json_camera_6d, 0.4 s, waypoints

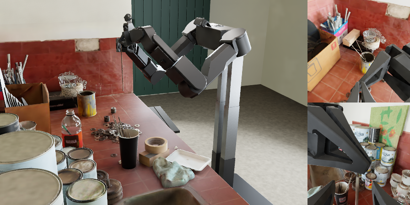R -152 -266 1684, -14 34 -93, -99 -5 13, 46. L -158 -295 1664, -71 9 69, 65 -27 71, 2. Base. Camera 792, 0 -94 -34
{"right": {"position": [-0.152, -0.266, 1.684], "rotation": [0.004, -0.940, -0.340, -0.990, -0.052, 0.132], "gripper": 0.046}, "left": {"position": [-0.158, -0.295, 1.664], "rotation": [-0.254, -0.958, -0.136, 0.653, -0.273, 0.707], "gripper": 0.002}, "base": [0.000, 0.000, 0.000]}

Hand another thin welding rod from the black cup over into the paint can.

{"right": {"position": [-0.156, -0.263, 1.679], "rotation": [0.001, -0.940, -0.341, -0.990, -0.049, 0.134], "gripper": 0.000}, "left": {"position": [-0.156, -0.295, 1.663], "rotation": [-0.250, -0.959, -0.130, 0.652, -0.266, 0.710], "gripper": 0.000}, "base": [0.000, 0.000, 0.000]}
